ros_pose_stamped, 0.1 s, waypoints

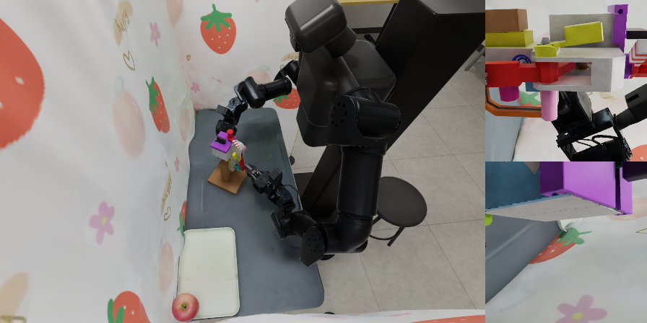R 372 -42 158, 47 73 -49, 84 -55 -2, 0. L 250 56 138, 60 -80 -2, -80 -60 0, 0. Camera 323 575 956, -5 -56 -83, -100 10 0
right_pose: {position: {x: 0.3715, y: -0.0425, z: 0.1580}, orientation: {x: -0.761, y: -0.407, z: -0.441, w: 0.247}}
right_gripper: {position: 0.0000}
left_pose: {position: {x: 0.2501, y: 0.0561, z: 0.1378}, orientation: {x: 0.638, y: -0.321, z: 0.627, w: 0.313}}
left_gripper: {position: 0.0000}

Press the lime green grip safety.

right_pose: {position: {x: 0.3646, y: -0.0368, z: 0.1599}, orientation: {x: -0.760, y: -0.409, z: -0.439, w: 0.249}}
left_pose: {position: {x: 0.2563, y: 0.0494, z: 0.1396}, orientation: {x: 0.638, y: -0.320, z: 0.627, w: 0.312}}
